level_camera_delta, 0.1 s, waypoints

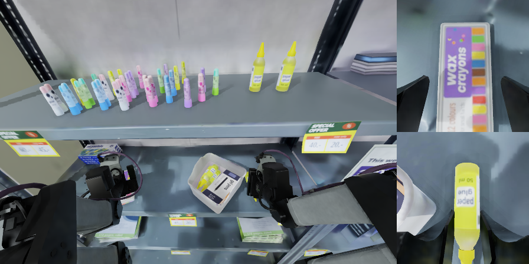R 200 534 386, -4 50 86, 99 11 -1, 29. L -327 506 387, -31 38 87, 94 1 33, 85. Camera 557, -2 57 82, 100 3 0

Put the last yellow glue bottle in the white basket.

R505498487499500499490 L500500500500501500502
